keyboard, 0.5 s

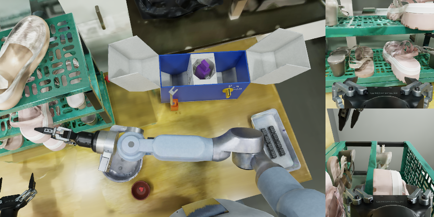R -386 891 175, -99 0 16, 0 -100 0, 90. L -500 1002 48, -14 42 90, 99 0 15, 103. Camera 1178, 0 96 27, 100 0 0

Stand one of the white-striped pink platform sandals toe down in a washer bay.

R> a8 w1
